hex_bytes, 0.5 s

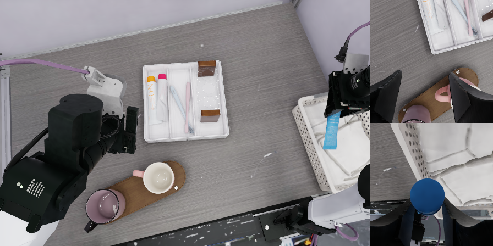R 396 622 208, -10 100 2, 100 10 -2, 33. L -157 524 145, 14 72 68, 98 1 -22, 63. Camera 774, -2 96 28, 100 2 0

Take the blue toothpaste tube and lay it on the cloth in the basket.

77C9C0955768789755FFF8007FB7FE8047FE7F54D4
